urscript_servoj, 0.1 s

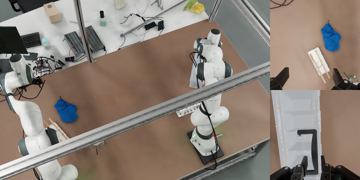R joints -11 17 -20 -115 9 130 0, 504 -824 160, -3 3 -100, -61 -79 0, 32. L joints 4 8 -9 -81 0 89 3, 592 481 479, 1 -3 -100, -12 -99 3, 88. Camera -693 316 2366, 46 -20 -86, -40 -92 0
servoj([-0.1883, 0.2980, -0.3561, -2.0131, 0.1603, 2.2642, 0.0036]) # right
rq_move(163) # right
servoj([0.0748, 0.1350, -0.1588, -1.4108, -0.0043, 1.5498, 0.0575]) # left
rq_move(0) # left

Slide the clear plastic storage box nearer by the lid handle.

servoj([-0.1906, 0.3360, -0.3494, -2.0257, 0.1824, 2.3138, -0.0089]) # right
